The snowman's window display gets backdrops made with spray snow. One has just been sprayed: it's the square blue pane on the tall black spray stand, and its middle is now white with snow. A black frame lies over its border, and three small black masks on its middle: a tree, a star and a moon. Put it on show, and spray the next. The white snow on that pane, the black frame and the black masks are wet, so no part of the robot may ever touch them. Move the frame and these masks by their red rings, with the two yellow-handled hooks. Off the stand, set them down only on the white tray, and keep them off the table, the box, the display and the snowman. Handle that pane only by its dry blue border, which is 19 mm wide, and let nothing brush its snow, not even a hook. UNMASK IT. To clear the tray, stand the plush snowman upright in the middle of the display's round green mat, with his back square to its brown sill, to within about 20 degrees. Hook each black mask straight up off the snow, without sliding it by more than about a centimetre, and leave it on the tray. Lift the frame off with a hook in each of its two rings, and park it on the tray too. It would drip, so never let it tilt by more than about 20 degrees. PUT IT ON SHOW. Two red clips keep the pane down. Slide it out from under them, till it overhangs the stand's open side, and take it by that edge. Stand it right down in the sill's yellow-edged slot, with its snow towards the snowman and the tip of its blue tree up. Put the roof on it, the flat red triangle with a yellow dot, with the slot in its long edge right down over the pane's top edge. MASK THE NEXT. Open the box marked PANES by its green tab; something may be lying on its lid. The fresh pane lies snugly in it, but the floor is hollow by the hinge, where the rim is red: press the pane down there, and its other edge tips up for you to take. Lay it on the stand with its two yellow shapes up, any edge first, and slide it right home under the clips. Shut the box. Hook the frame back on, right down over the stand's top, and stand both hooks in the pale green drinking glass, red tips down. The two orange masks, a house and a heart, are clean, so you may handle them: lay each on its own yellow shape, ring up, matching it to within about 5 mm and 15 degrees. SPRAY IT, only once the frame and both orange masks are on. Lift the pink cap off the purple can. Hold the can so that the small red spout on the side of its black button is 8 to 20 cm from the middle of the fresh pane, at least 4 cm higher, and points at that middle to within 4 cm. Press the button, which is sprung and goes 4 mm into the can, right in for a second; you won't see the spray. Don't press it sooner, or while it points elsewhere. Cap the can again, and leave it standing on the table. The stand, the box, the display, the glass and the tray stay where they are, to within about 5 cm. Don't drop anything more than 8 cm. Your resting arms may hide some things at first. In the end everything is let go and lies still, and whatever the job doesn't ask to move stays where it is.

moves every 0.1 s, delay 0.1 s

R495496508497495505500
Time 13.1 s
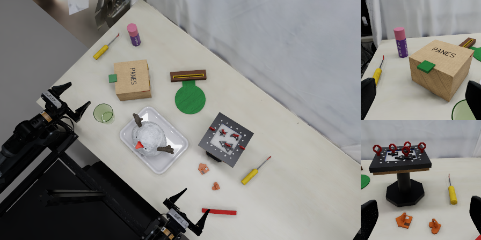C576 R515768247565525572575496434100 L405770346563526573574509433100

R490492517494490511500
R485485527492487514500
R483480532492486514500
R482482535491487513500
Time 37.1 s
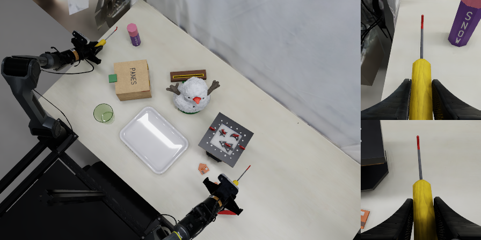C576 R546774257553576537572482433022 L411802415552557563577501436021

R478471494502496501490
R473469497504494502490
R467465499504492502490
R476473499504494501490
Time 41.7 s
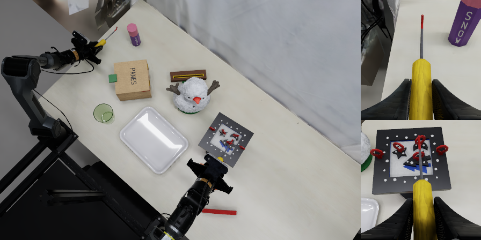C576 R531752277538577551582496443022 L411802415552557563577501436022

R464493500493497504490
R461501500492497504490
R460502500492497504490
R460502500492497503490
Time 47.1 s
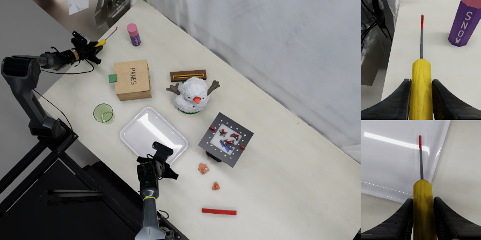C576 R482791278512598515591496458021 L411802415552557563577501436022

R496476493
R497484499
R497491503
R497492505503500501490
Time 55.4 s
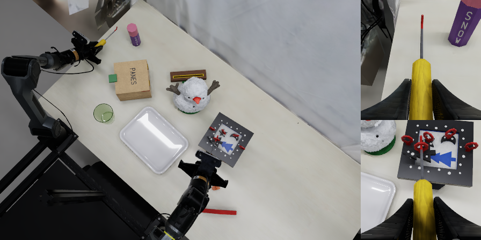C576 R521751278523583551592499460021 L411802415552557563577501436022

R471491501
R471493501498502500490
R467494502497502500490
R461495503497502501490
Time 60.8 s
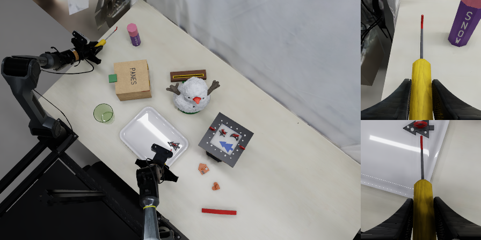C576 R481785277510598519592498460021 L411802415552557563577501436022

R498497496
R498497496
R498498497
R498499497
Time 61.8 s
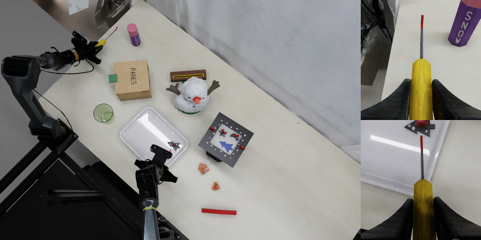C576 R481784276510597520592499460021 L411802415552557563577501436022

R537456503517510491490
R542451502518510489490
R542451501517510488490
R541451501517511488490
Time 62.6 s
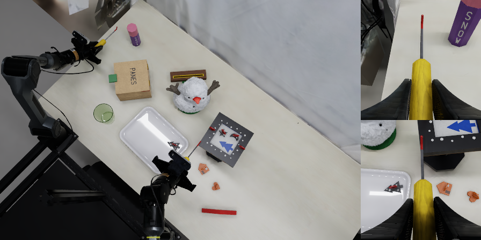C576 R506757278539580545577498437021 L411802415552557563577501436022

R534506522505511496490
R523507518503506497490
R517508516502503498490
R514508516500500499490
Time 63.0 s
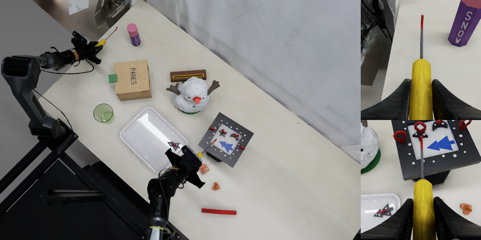C576 R514759282545578543570498429021 L411802415552557563577501436022

R513509515
R512508514500499500490
R508507511
R506507509
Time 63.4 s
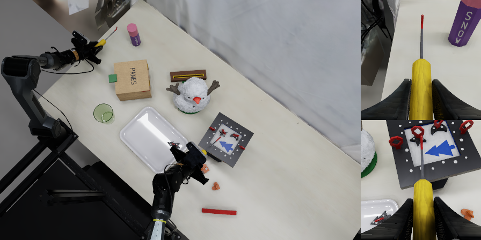C576 R518761285545579542570498428021 L411802415552557563577501436022

R505507509
R505509509
R505510508
R506511507499499500490
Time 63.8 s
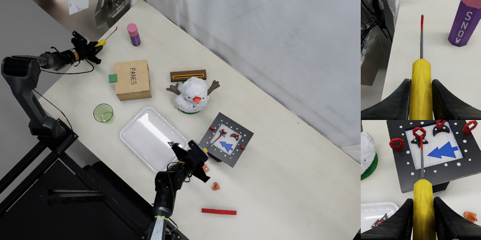C576 R518762287545578543570499428021 L411802415552557563577501436022

R505509505
R504508503
R502506503
R502505503
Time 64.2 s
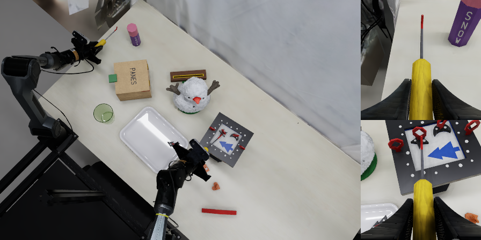C576 R519764288545579542570499428021 L411802415552557563577501436022

R502505503
R502505503
R502504502
R501503501
R501502499
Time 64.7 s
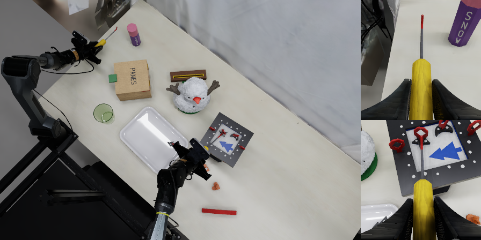C576 R519764289544579543570499429021 L411802415552557563577501436022

R501502499
hold
hold
hold
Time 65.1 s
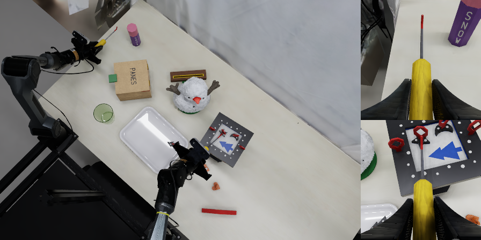C576 R520765289544579543570499429021 L411802415552557563577501436022

hold
R499501503500501500490
R498501506500503500490
R499501508500504500490
R500498509501504501490
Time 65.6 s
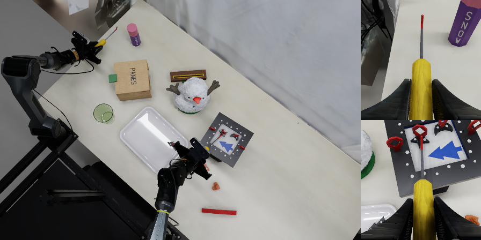C576 R520766289545579541570498428021 L411802415552557563577501436022

R504494508501504500490
R506493506
R507490505
R507489505
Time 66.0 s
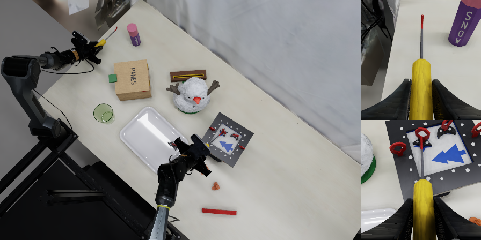C576 R521766292546579541568498427021 L411802415552557563577501436022

R506486503
R503484501
R500473499
R499464498
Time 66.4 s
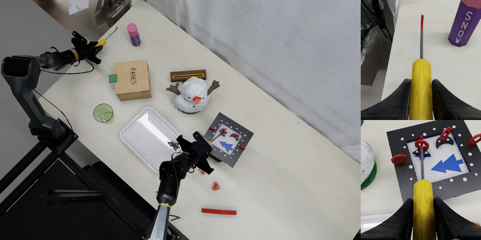C576 R522761294547578541568497427021 L411802415552557563577501436022

R491461495499499502490
R483461492499497503490
R470473486498494504490
R461483483497491504490
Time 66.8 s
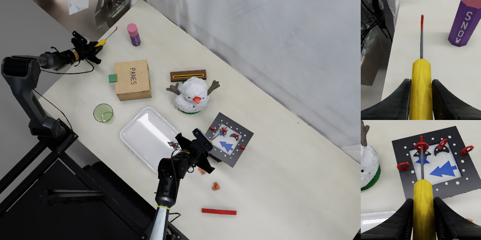C576 R519751292545580540570497428021 L411802415552557563577501436022

R456491481496490505490
R467495485497492504490
R466500484497493504490
R463503482496492504490
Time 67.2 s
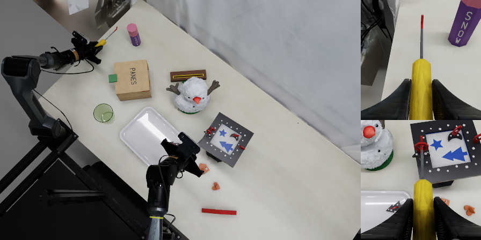C576 R508749288538583541577497436021 L411802415552557563577501436022

R457505479495490505490
R470503484497494504490
R473511485497495504490
R472519485497495504490
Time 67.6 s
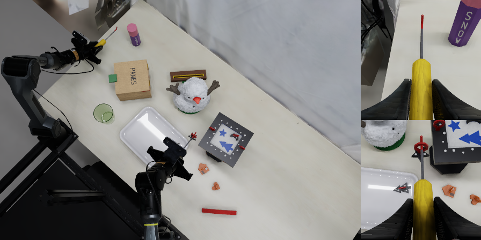C576 R497752284532586541583496445021 L411802415552557563577501436022

R469524484497494505490
R470528486498494505490
R471530489499495505490
R472532491500495504490
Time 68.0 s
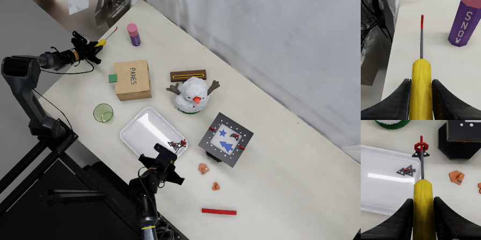C576 R489761279527588538587495451021 L411802415552557563577501436022

R479522494501497504490
R481522495501496504490
R480525494500496503490
R477531493499495503490
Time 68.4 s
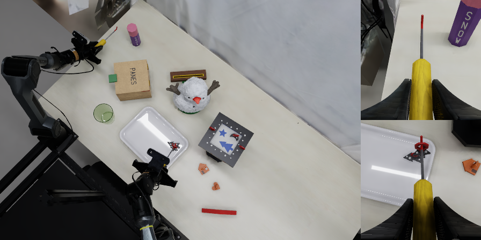C576 R482770276522590538590497456021 L411802415552557563577501436022

R483521495499497503490
R490522501493498505490
R495522505489499507490
R495518505490499506490
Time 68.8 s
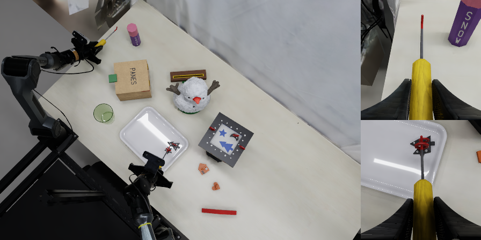C576 R478779275518592534591498459021 L411802415552557563577501436022

R496513507491499506490
R497510509492500506490
R498508508494500506490
R497507506496500505490
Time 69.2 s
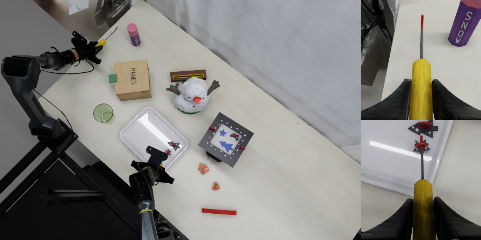C576 R478785276513597522592497460021 L411802415552557563577501436022

R497506506498500504490
R497505506499501503490
R497505506
R497505505500501502490
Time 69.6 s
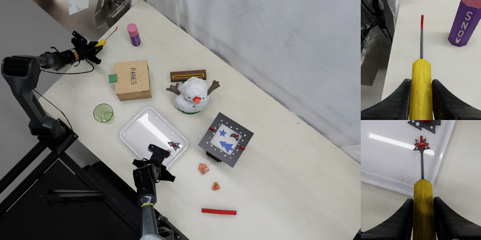C576 R479789277510598518592498461021 L411802415552557563577501436022

R497505504
R497505503
R497504501
R497502500
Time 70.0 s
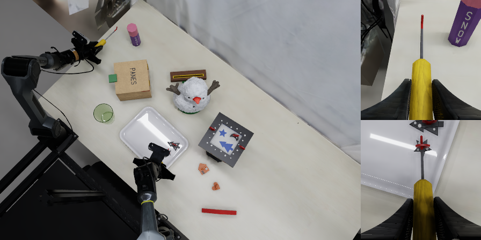C576 R478790279509598519592499461021 L411802415552557563577501436022

R498501499
R498501498
R498501499
R498501499
R498501499
hold
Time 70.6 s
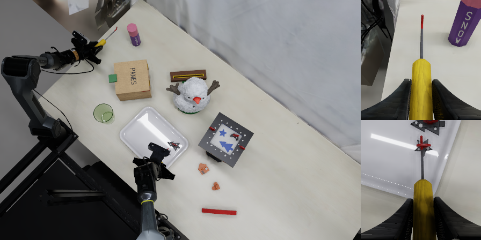C576 R478791279509598519592499461021 L411802415552557563577501436022

hold
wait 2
R497500495499500500490
R495500490
R493500485
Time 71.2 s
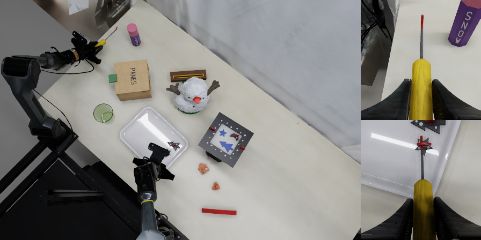C576 R478791278508598518592499460021 L411802415552557563577501436022

R491499481
R491495480
R492493480
R495493486
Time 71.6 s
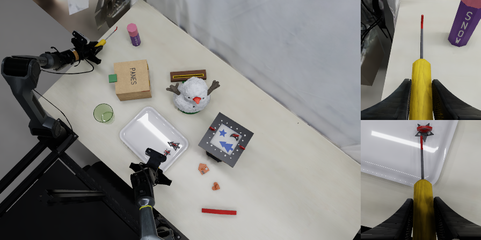C576 R474791272507598518592501460021 L411802415552557563577501436022

R497483487
R497473487501499498490
R498477490
R499484496
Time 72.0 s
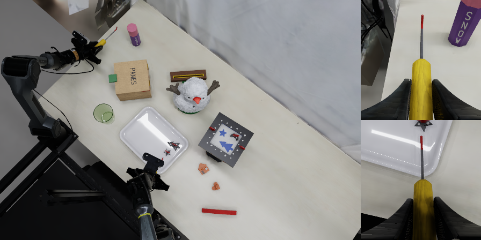C576 R473786268508598517592499460021 L411802415552557563577501436022

R501491500
R501492502
R501492503
R500494502
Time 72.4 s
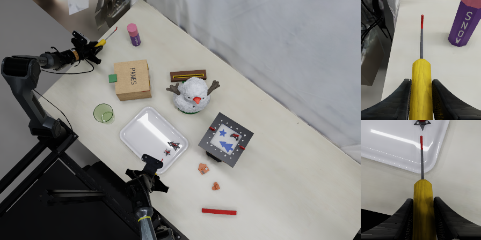C576 R473785268508598518592500460021 L411802415552557563577501436022

R500496501
hold
hold
hold
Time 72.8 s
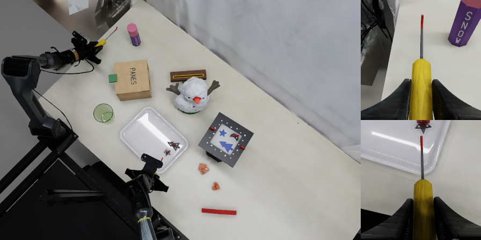C576 R473784268509598519592499460021 L411802415552557563577501436022

hold
R519488504504499501490
R538475509508498502490
R550465510512496502490
R551461509514494501490
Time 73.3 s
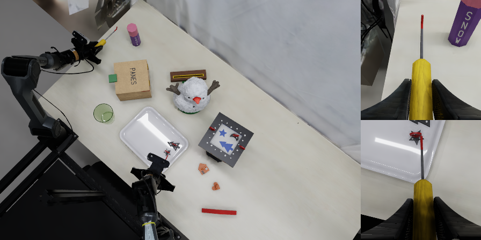C576 R481779270508597525592503460021 L411802415552557563577501436022

R550461505515494499490
R550460504516495497490
R551461501516497494490
R552462500516498492490
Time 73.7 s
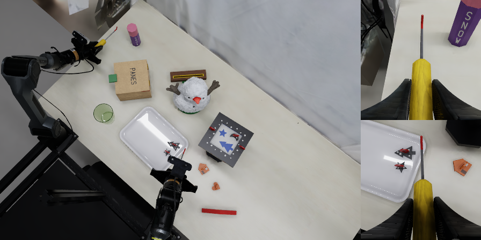C576 R499766271508591540593507464021 L411802415552557563577501436022

R548470500514498492490
R544476500512499492490
R541480501511499492490
R543486503509500492490
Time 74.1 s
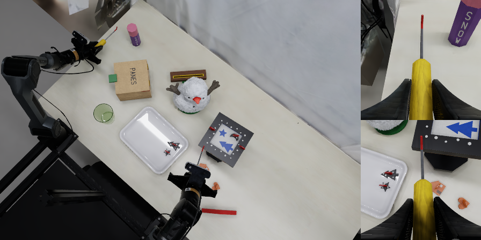C576 R516756268515583553594504466021 L411802415552557563577501436022

R546491505508500493490
R548496505506500493490
R548505505505499495490
R545511506504499496490
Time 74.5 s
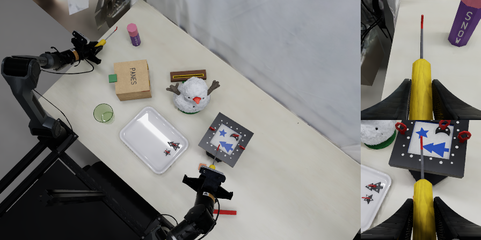C576 R528755268520579558594501467021 L411802415552557563577501436022

R540513506503499496490
R530509505502500497490
R521509510
R515509513501501499490
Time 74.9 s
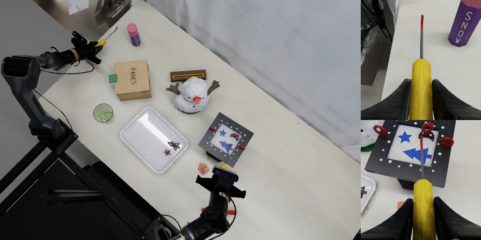C576 R538759270520578559595498469021 L411802415552557563577501436022

R513510515
R511508515500501500490
R509505511
R508505508
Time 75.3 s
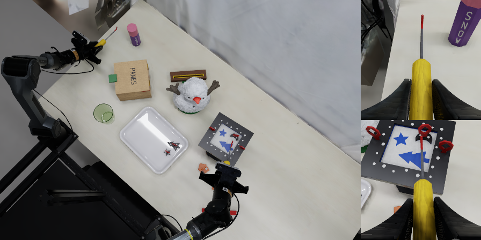C576 R540762273520579559595498470021 L411802415552557563577501436022

R508507507
R508509507
R507510507
R506511507
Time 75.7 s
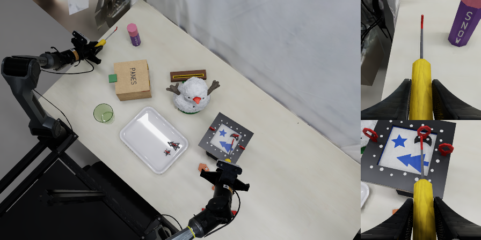C576 R541763275521579558595497470021 L411802415552557563577501436022

R505509505
R504508503
R503507502
R502507502
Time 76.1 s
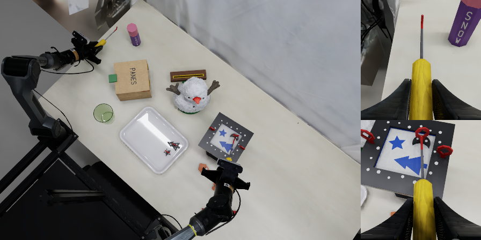C576 R542764276521578558595497470021 L411802415552557563577501436022

R502507502
R502506502
R502505501
R501503501
hold
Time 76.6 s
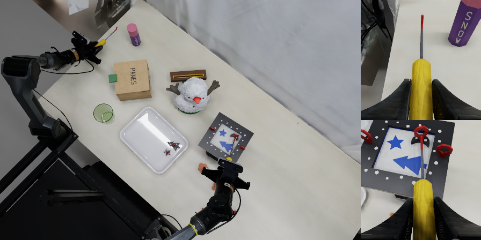C576 R542765276521578559595498469021 L411802415552557563577501436022

hold
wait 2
R501501502
R503502504499498500490
R503501507
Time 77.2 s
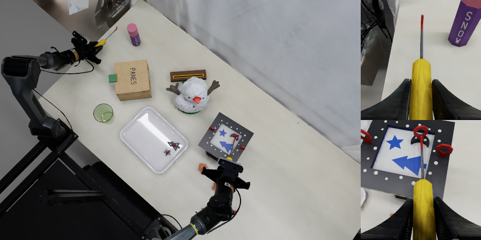C576 R543766277520579558595498469021 L411802415552557563577501436022

R504498509
R505492511
R506489510
R506486508
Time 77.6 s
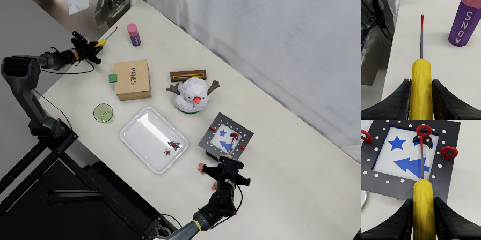C576 R543767279519579558596499471021 L411802415552557563577501436022

R505484506
R503479503
R500474501
R497466499
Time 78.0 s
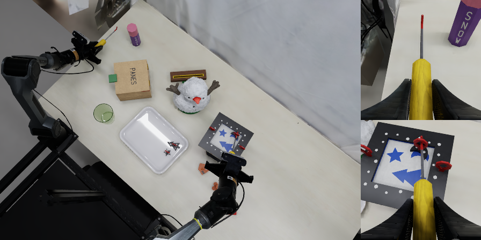C576 R545762281521578559595498470021 L411802415552557563577501436022

R495458497
R480465493498498500490
R467474489497497500490
R463484488496497500490
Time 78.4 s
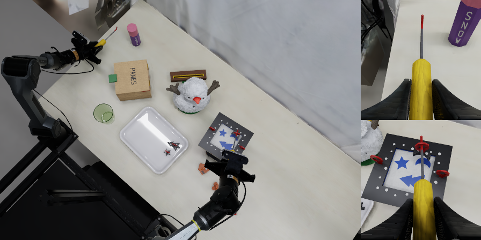C576 R541751281519579558596498472021 L411802415552557563577501436022

R461491486496497501490
R458497485495496501490
R456499484495496501490
R466498487496497501490
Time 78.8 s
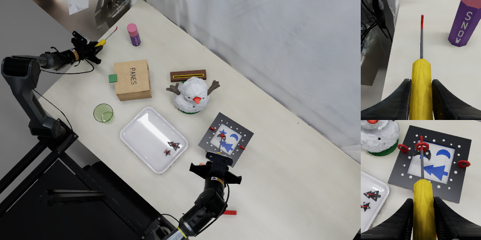C576 R527749278515582556597498477021 L411802415552557563577501436022

R467498486496498501490
R464499485496498501490
R458499484495497501490
R468499486496498500490
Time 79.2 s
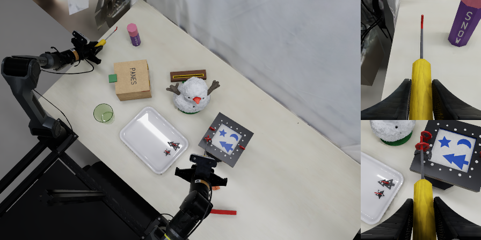C576 R515749275512584553598498481021 L411802415552557563577501436022

R469502485496498500490
R466505485496498500490
R461507484495497501490
R474505486496499501490
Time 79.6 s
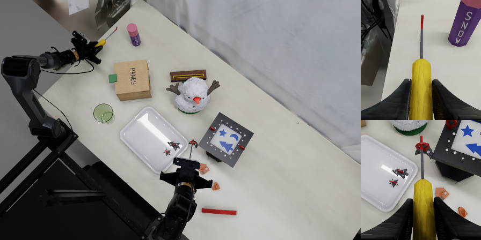C576 R505750272509586551599498485021 L411802415552557563577501436022

R478512487497500500490
R477520488497500500490
R473525488497499499490
R484516492
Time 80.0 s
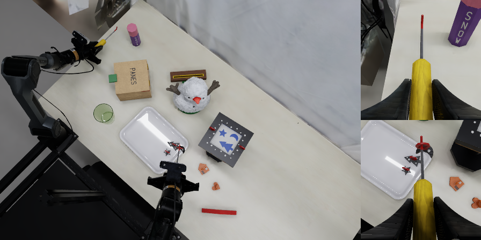C576 R493757268505589546599500489021 L411802415552557563577501436022

R486516494500500499490
R483521495
R478527494500499499490
R485520496
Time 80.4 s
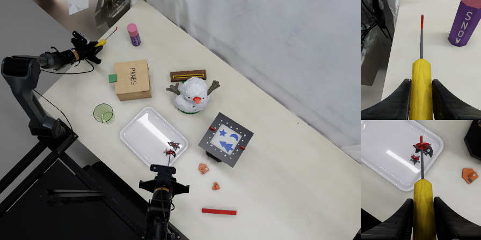C576 R487765266504590543600499491021 L411802415552557563577501436022

R485520496501500499490
R482522497500499499490
R479527496500499500490
R487519498
